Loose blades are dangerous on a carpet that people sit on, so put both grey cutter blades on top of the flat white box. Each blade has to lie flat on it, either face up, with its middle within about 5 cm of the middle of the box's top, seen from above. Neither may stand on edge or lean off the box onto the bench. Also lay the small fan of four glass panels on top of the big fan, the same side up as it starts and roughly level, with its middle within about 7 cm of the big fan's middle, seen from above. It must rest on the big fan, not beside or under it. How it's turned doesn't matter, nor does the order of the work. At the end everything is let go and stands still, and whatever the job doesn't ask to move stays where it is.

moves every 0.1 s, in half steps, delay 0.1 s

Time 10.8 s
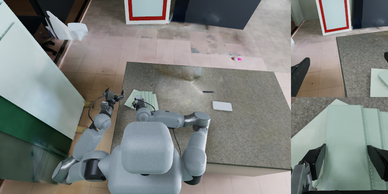C559 R492777407488569572598496520064e590731345 L451742414520518596598504479101e391755274

hold
R499506498
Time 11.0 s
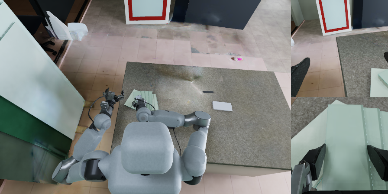C559 R492777408488569572598496520064e590730345 L451742414520518596598504479101e391755274

R501506497
R501506497e498510494
Re498510494
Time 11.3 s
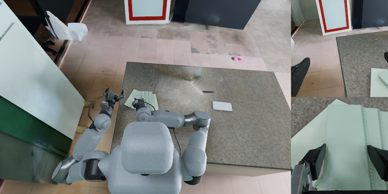C559 R492777407488569572598496521064e590731345 L451742414520518596598504479101e391755274

hold
hold
